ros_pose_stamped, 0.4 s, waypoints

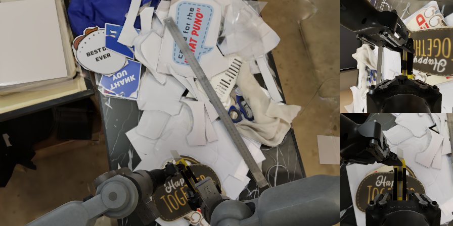R 295 -31 90, 36 22 -91, 53 -85 0, 32. L 345 0 111, 34 -55 -76, -40 65 -65, 0. Camera 197 36 1245, 26 0 -97, 2 -100 0
right_pose: {position: {x: 0.2946, y: -0.0311, z: 0.0895}, orientation: {x: -0.938, y: -0.270, z: -0.207, w: 0.059}}
right_gripper: {position: 0.0315}
left_pose: {position: {x: 0.3448, y: 0.0001, z: 0.1112}, orientation: {x: -0.256, y: 0.903, z: -0.330, w: 0.096}}
left_gripper: {position: 0.0000}

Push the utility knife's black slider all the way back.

right_pose: {position: {x: 0.2945, y: -0.0307, z: 0.0898}, orientation: {x: -0.938, y: -0.270, z: -0.207, w: 0.059}}
right_gripper: {position: 0.0000}
left_pose: {position: {x: 0.3352, y: -0.0055, z: 0.0981}, orientation: {x: -0.256, y: 0.904, z: -0.330, w: 0.095}}
